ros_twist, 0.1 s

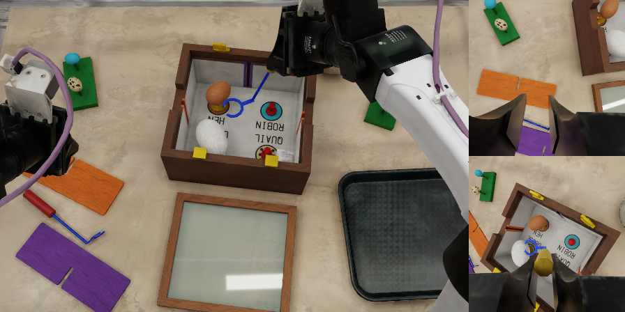R 446 -71 219, 59 50 -64, 37 -87 -34, 17. L 310 270 202, 73 -21 -65, -27 -96 0, 30. Camera 0 2 855, 40 0 -92, -1 -100 0

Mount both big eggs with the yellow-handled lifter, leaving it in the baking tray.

right_twist: {linear: {x: -0.066, y: -0.124, z: 0.074}, angular: {x: -0.26, y: 0.12, z: 0.21}}
right_gripper: {position: 0.000}
left_twist: {linear: {x: 0.000, y: 0.000, z: 0.000}, angular: {x: 0.00, y: 0.00, z: 0.00}}
left_gripper: {position: 0.030}
